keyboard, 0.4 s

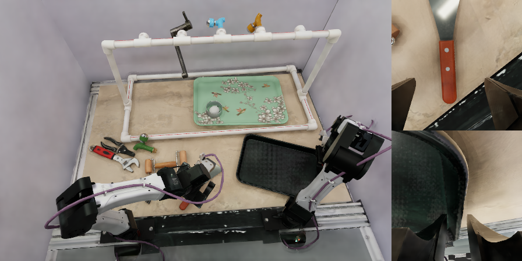R 499 947 350, -1 97 -24, 96 -6 -27, 24. L -31 900 272, 29 89 36, 78 0 -62, 89. Camera 971, -2 86 51, 100 2 0

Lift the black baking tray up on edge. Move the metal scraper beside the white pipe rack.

R> x1
